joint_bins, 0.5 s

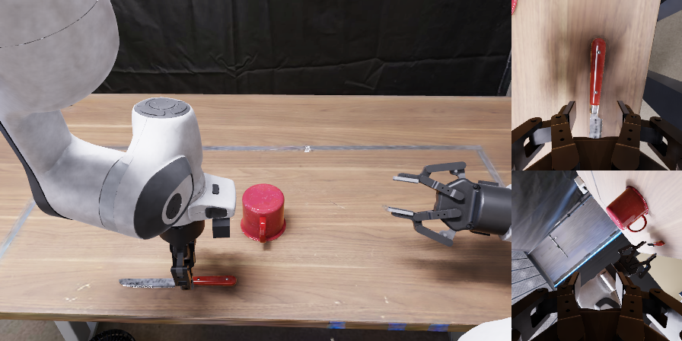R joints -20 26 -12 -137 74 80 -80, 421 -229 169, 24 97 0, -63 15 -76, 43. L joints -27 9 8 -158 -1 166 23, 365 127 41, 0 2 -100, -100 -7 0, 47. Camera -89 -8 651, 76 2 -65, 2 -100 -1

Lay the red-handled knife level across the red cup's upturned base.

128 128 128 128 128 128 128 127 132 137 123 130 126 136 132 140
